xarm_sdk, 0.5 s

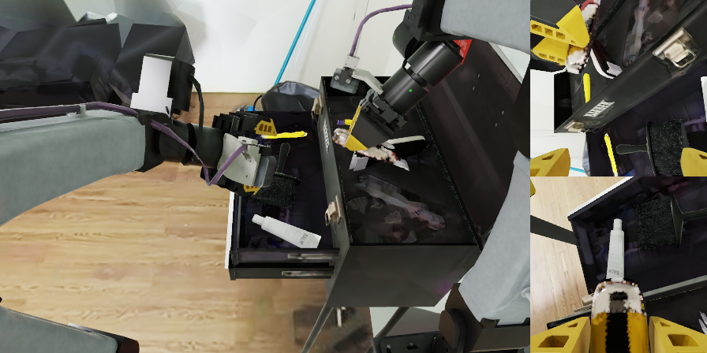R 324 -143 141, -10 60 -79, 85 -36 -38, 33. L 288 11 151, 21 -83 -52, -63 29 -72, 65. Camera -79 45 563, 62 -6 -78, -10 -100 0
right.set_servo_cartesian([323.9, -142.8, 140.8, -154.5, -28.3, 54.3])
right.set_gripper_position(305)
left.set_servo_cartesian([288.0, 10.8, 151.1, -126.0, -27.8, -147.3])
left.set_gripper_position(596)

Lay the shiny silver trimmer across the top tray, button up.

right.set_servo_cartesian([309.1, -204.2, 77.8, -175.4, -20.8, 79.6])
right.set_gripper_position(205)
left.set_servo_cartesian([285.6, 8.4, 149.5, -126.3, -28.0, -147.8])
left.set_gripper_position(604)
